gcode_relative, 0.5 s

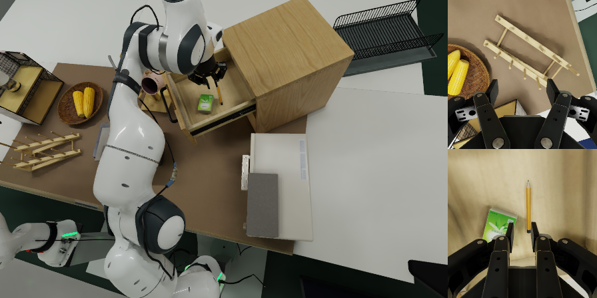R 700 -350 293, 7 0 -100, 38 -93 3, 26. L 398 504 302, 0 -1 -100, -88 47 0, 70. Camera 255 -583 921, 30 20 -93, 20 -97 -15

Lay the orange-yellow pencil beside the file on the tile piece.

T1 G91 G1 X-0.3 Y-0.4 Z-17.2 A-0.1 B1.4 C-0.3 S25.8
T2 G91 G1 X0.0 Y0.0 Z0.0 A0.0 B0.0 C0.0 S70.1
